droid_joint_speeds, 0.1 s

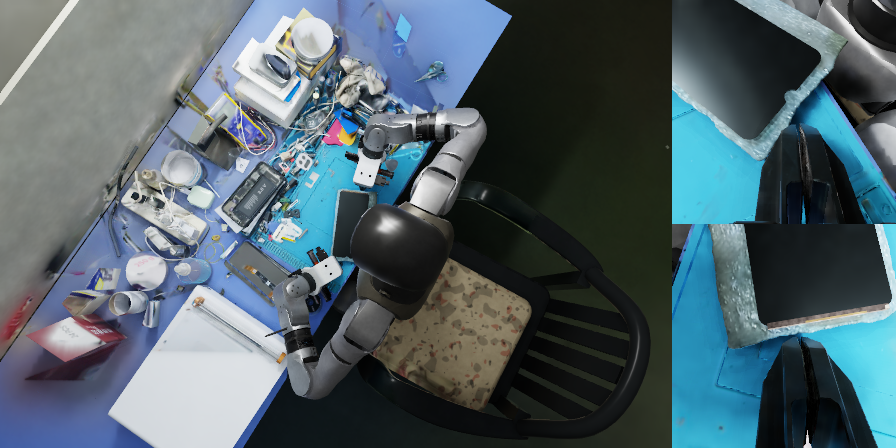R joints 3 -64 18 -18 6 -1 66, 130 -142 12, -12 61 -78, 98 18 -1, 0. L joints -19 59 -45 -20 -6 -3 -68, 93 54 13, -41 -64 -66, -85 53 1, 0. Camera 96 91 1228, 4 -10 -99, -89 -46 1

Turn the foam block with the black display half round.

[0.28, -0.04, -0.09, -0.15, 0.01, 0.03, -0.17, 1.00, 0.00, 0.04, 0.11, -0.09, -0.02, 0.34, 0.18, 1.00]
